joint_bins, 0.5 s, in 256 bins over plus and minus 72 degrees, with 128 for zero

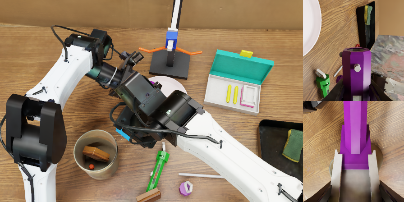R joints 47 93 87 -59 -8 79, 255 49 217, 22 41 -89, -45 -77 -46, 45. L joints -13 126 107 -73 62 4, 374 7 175, -23 -86 -46, -17 -43 89, 24. Camera -2 -2 867, 46 -1 -89, 1 -100 1

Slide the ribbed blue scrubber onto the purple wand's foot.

126 130 127 131 127 126 116 128 128 129 128 128 128 0
